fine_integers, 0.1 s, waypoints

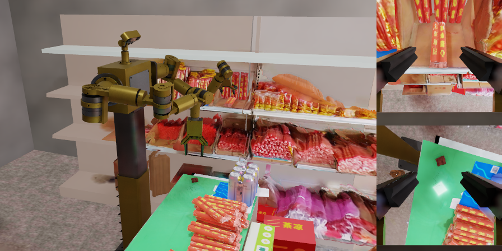R 395 -86 197, -6 15 -99, 96 26 -2, 76. L 408 645 376, -4 74 -67, 100 6 1, 77. Camera 932 -1680 984, -32 88 -34, 94 34 0
39452,-8594,19673,-18243,-23804,-1161,7563,40759,64534,37594,-16677,-17770,-7523,7700

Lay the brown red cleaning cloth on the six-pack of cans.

37725,-8353,17468,-18971,-23440,-1116,7616,40759,64534,37394,-16543,-17833,-7424,7828
